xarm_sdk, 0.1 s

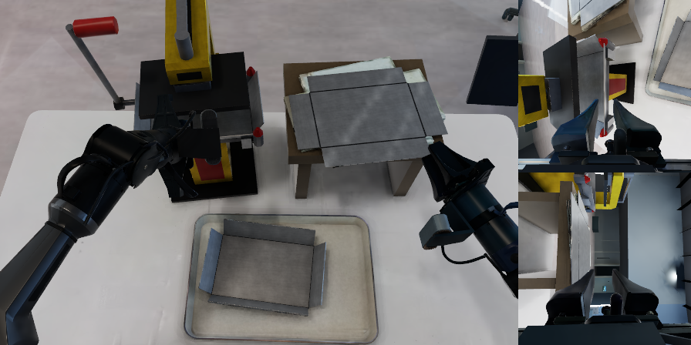R 367 -243 275, 88 47 -1, 1 -1 100, 28. L 392 152 265, 60 -16 -79, -80 -10 -59, 24. Camera -3 2 878, 49 4 -87, 3 -100 -3
right.set_servo_cartesian([366.5, -243.4, 274.8, 90.3, -0.7, 117.8])
right.set_gripper_position(236)
left.set_servo_cartesian([391.6, 151.9, 264.9, -143.3, -10.8, -90.7])
left.set_gripper_position(205)

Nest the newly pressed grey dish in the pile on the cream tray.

right.set_servo_cartesian([366.5, -243.3, 275.0, 90.3, -0.7, 117.8])
right.set_gripper_position(238)
left.set_servo_cartesian([392.4, 146.1, 264.8, -143.2, -11.6, -91.3])
left.set_gripper_position(203)
